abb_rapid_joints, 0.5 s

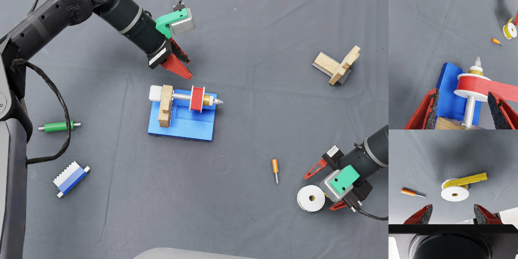R joints 16 131 -74 18 -70 -86, 303 -210 55, -44 46 -77, -72 -69 0, 71. L joints -26 166 -136 -42 74 48, 515 90 115, -29 -69 -66, -81 -19 55, 46. Camera 206 41 921, 22 2 -97, 9 -100 0
T_ROB_R: MoveAbsJ [15.8,130.7,-73.9,18.4,-69.8,-85.9], vmax, fine, tool0;
T_ROB_R: g_MoveTo 70.8;
T_ROB_L: MoveAbsJ [-25.6,166.2,-136.2,-42.3,74.4,48.4], vmax, fine, tool0;
T_ROB_L: g_MoveTo 46.0;

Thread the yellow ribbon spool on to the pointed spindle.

T_ROB_R: MoveAbsJ [15.4,130.3,-73.8,18.3,-70.0,-86.3], vmax, fine, tool0;
T_ROB_R: g_MoveTo 72.2;
